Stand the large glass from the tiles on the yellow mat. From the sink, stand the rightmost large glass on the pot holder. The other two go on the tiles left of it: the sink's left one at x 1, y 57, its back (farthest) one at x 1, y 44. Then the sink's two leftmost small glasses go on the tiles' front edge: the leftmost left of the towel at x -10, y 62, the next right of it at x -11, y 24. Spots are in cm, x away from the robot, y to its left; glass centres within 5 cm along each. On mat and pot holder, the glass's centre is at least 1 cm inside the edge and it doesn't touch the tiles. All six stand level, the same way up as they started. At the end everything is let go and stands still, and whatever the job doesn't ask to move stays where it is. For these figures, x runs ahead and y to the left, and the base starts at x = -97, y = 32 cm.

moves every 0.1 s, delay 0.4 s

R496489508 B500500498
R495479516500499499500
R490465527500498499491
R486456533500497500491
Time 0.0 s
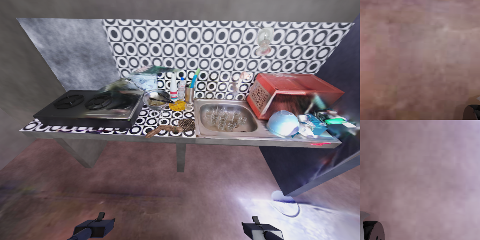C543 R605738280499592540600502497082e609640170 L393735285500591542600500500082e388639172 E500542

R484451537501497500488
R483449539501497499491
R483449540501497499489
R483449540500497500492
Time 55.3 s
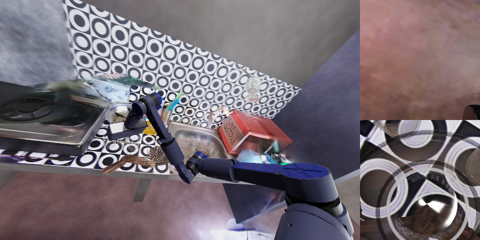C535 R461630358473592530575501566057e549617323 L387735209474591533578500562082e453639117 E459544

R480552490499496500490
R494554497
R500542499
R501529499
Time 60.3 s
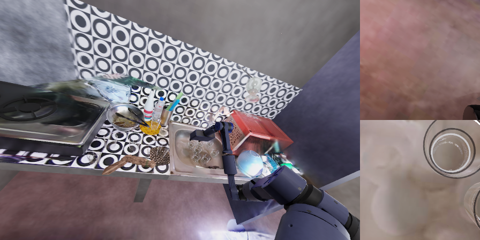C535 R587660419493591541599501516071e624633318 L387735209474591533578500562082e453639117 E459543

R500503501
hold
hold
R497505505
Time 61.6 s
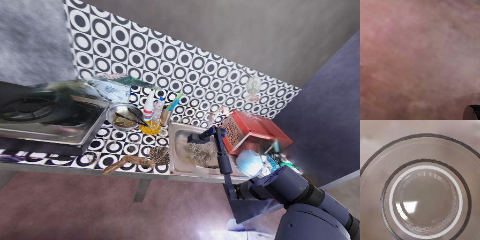C535 R587678428493591540599501515071e621634319 L387735209474591533578500562082e453639117 E459543

R500499500500500500488
R500500500500500500488
R500489500
R500478500
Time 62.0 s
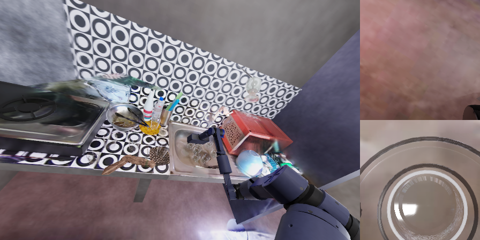C535 R587679429493591540599501515057e620633320 L387735209474591533578500562082e453639117 E459543

R500466501
R500457501
R500460501
R500468500
R500482500
R500494501
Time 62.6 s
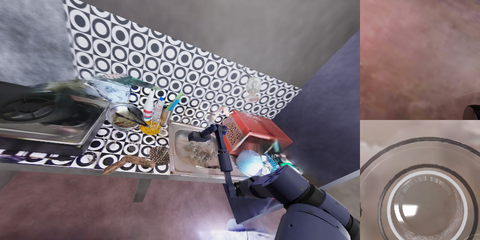C535 R586667428493591540599500516057e621632322 L387735209474591533578500562082e453639117 E459543

R500500500
hold
hold
R499485497500497500490
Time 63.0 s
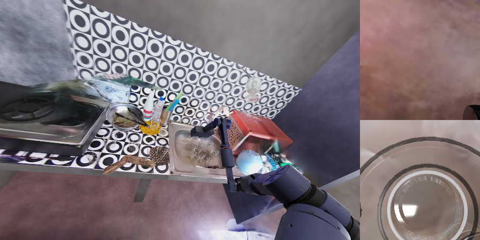C535 R586659428493591540599500516057e622629326 L387735209474591533578500562082e453639117 E459543

R497469495500494500490
R484467479500491500490
R471471462500489500490
R464485451500490500490
R462496447500491500490
R461501445500491500490
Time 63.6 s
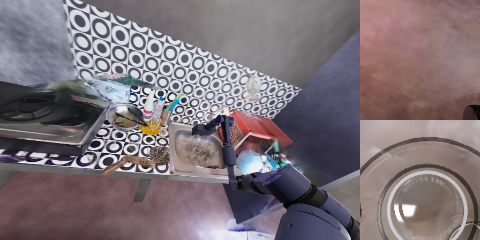C535 R584648425490591540597500523057e622628327 L387735209474591533578500562082e453639117 E459543

R460501446500490500490
R460501446500490500490
R461500446499491500490
R461500446499491500490
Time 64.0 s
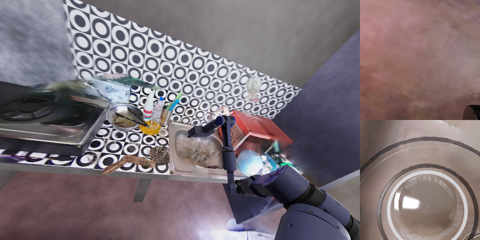C535 R568644403485591539593500537057e621632322 L387735209474591533578500562082e453639117 E459543

R460500446500490500490
R460502446500491500490e491506489
R460504446500492500490e489505490
R469518457500492500490
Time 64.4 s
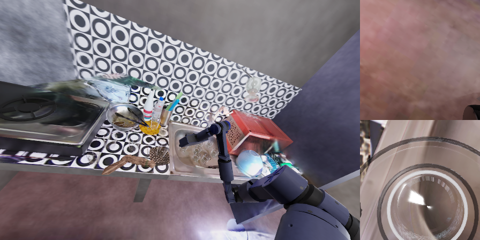C535 R552644380479591535587501550057e617636315 L387735209474591533578500562082e453639117 E459544

R476531468500493500490
R489532483500497500490
R497527494
R501521500
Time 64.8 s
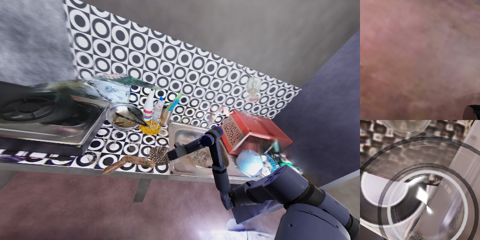C535 R536647358475591532580501561057e614639309 L387735209474591533578500562082e453639117 E459544

R501517500
R500509500
R500502499
hold
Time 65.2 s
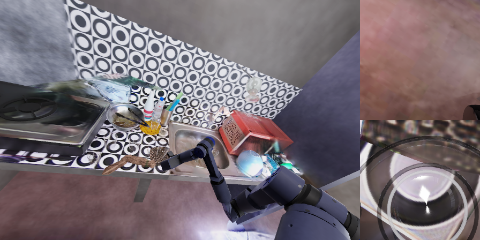C535 R533659354474591532578501562057e617641301 L387735209474591533578500562082e453639117 E459543

hold
R500501500500500500515
R500500500500500500515
R500500500500500500509
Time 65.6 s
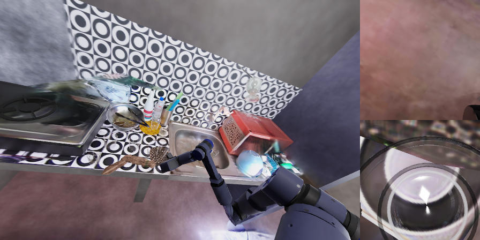C535 R533661354474591532578501562057e618642299 L387735209474591533578500562082e453639117 E459543

hold
hold
hold
R503488496
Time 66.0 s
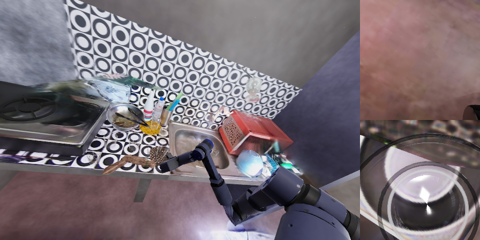C535 R533661354474591532578501562071e618642299 L387735209474591533578500562082e453639117 E459543

R506476492
R506462493
R504451495
R502447498
R500447500
R500459501e483480545
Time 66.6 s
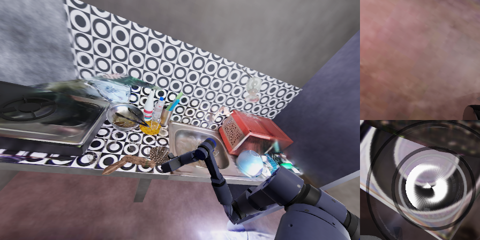C535 R535652351474592531578501562071e615641303 L387735209474591533578500562082e453639117 E459544

R499471501e496480538
R501486501
R500496501
hold
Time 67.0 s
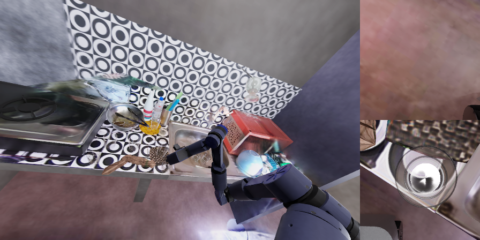C535 R535632351473591532579502562071e605637317 L387735209474591533578500562082e453639117 E459544

hold
hold
hold
hold
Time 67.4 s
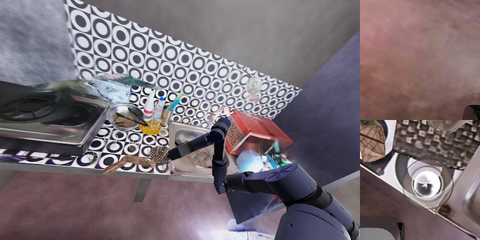C535 R535628351474591532578501562071e604633324 L387735209474591533578500562082e453639117 E459544

hold
hold
hold
hold
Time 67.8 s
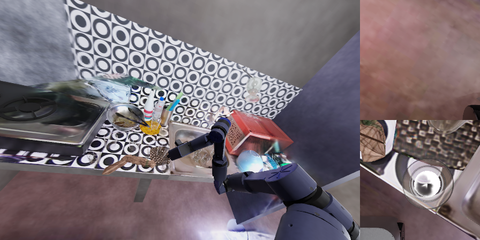C535 R535628351474591532578501562071e604633324 L387735209474591533578500562082e453639117 E459544

hold
hold
hold
hold
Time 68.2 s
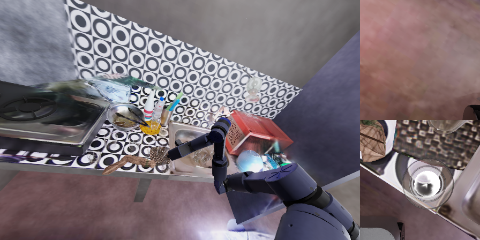C535 R535628351474591532578501562071e604633324 L387735209474591533578500562082e453639117 E459544

done
